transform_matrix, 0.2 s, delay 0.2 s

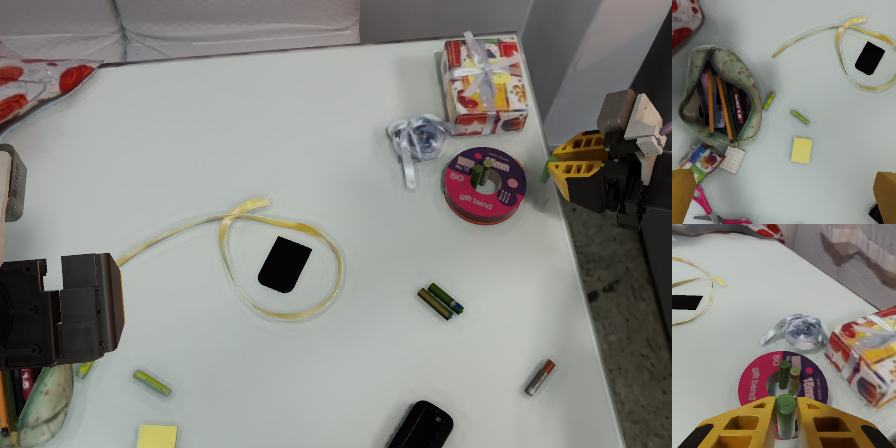R 462 -239 106, 48 81 -33, 87 -49 6, 9. L 272 228 301, 44 0 -90, 0 -100 0, 94. Camera 60 32 786, 46 -4 -89, -9 -100 0
right matrix: 0.113 0.872 0.476 0.462 0.317 -0.485 0.815 -0.239 0.942 0.059 -0.331 0.106; gripper: 0.009
left matrix: 0.898 0.004 0.440 0.272 0.003 -1.000 0.003 0.228 0.440 -0.002 -0.898 0.301; gripper: 0.094

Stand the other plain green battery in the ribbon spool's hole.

right matrix: 0.137 0.868 0.476 0.478 0.306 -0.495 0.814 -0.207 0.942 0.034 -0.333 0.108; gripper: 0.002
left matrix: 0.898 0.004 0.440 0.272 0.003 -1.000 0.003 0.228 0.440 -0.001 -0.898 0.301
